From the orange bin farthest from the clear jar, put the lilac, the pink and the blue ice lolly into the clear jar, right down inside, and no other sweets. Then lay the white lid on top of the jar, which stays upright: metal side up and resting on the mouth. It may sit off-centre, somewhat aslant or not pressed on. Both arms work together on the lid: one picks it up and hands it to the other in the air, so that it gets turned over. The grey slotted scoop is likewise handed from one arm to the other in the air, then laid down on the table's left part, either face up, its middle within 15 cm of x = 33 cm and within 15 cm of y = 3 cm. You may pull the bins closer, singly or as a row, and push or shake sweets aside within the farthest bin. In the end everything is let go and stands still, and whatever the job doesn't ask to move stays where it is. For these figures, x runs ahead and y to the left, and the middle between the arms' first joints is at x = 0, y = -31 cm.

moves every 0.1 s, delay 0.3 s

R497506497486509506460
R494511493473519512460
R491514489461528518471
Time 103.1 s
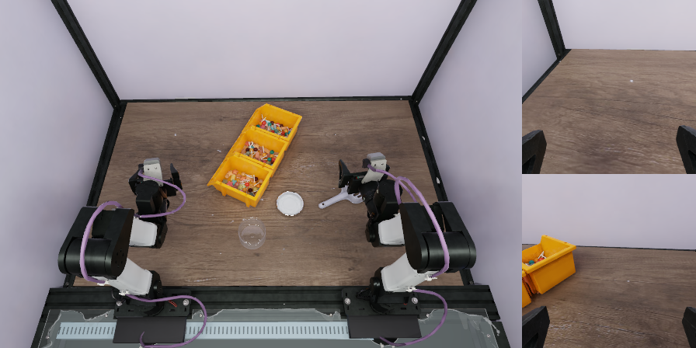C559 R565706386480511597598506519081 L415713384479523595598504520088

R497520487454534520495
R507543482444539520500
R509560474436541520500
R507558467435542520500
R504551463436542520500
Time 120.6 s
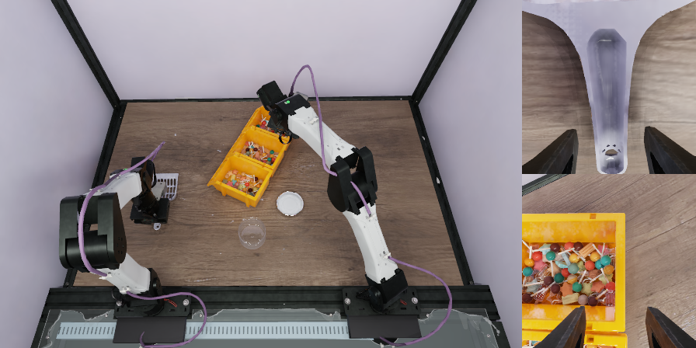C559 R521714425520581555590507457039 L415739350499600498600501501045

R503525514 L500474501
R500514509 L500460504
R498505506 L499445507504500500500
R498500505 L499438505504500500500
R498501504 L500437500
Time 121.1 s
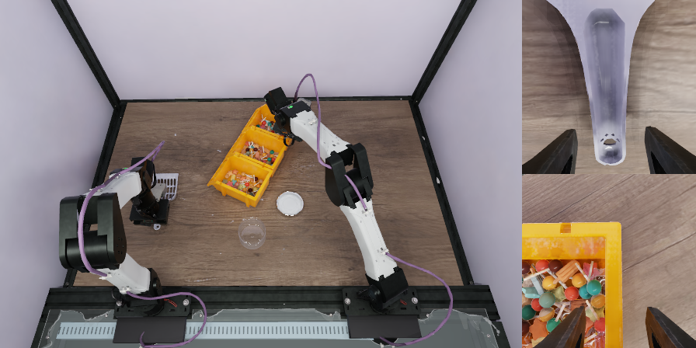C559 R524726430521582553590504456039 L416734349500600496600500501045

R499501503 L500438495
R499501503 L500457493
R500503502 L500474492
R501503501 L500489491
R501503500 L499493495
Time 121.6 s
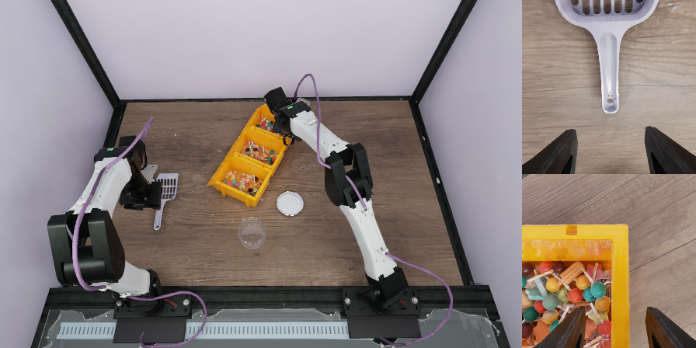C559 R523725430520582554590506457039 L415714352499600500600501501045

R501502499 L499492500
L499493503
L499493504503501501500
L499496504
L500498502
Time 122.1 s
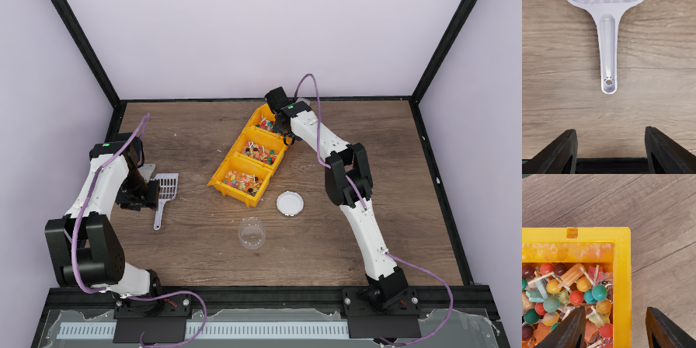C559 R523726431520582553590506457039 L416713349500600496600500502045

L500500502
hold
hold
hold
hold
hold
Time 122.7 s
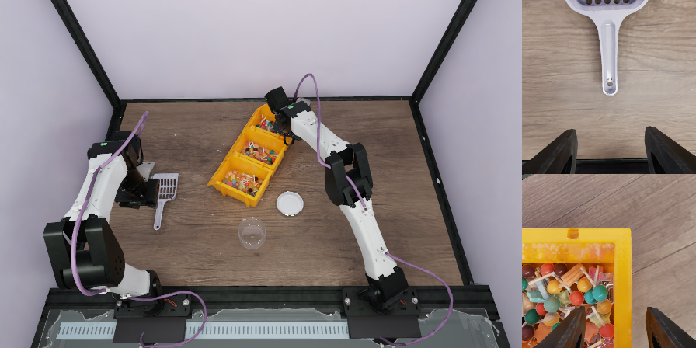C559 R523726431519582554590506457039 L415711350500600498600501501045

hold
hold
hold
R500499500500500500460
R500499500500500500460
R500499500500500500476
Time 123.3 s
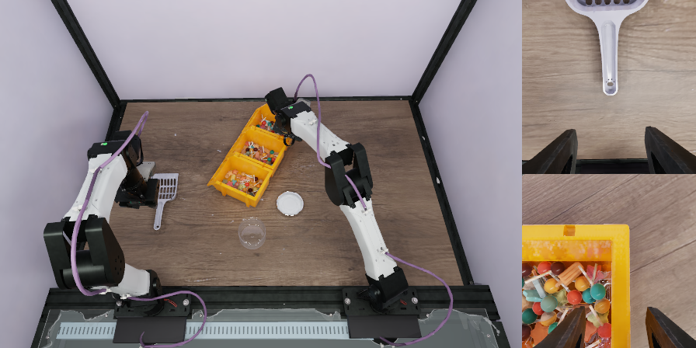C559 R524727431520582553590506457032 L415711350499600498600501501045

R499499500500500500491
R499498500500500500491
R500499500500500500491
R507498502500503500491
R515499503500506500491
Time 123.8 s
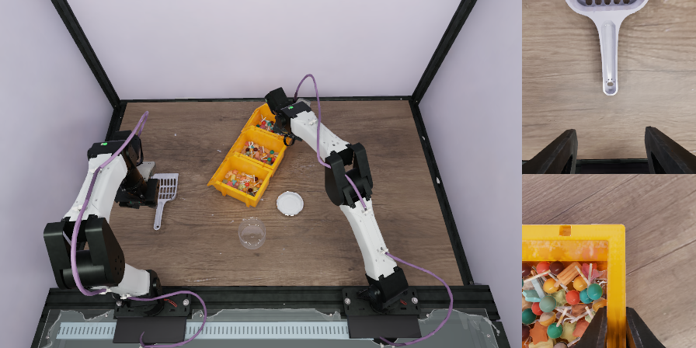C559 R524727431520583553590506457010 L415711350499600498600501501045

R525499501500510500491
R534499499500514500491
R544499493500520500491
R550500486500525499491
R553500476499528499491
R555500470499529498491
R549500456498527498490
R543500445498526498490
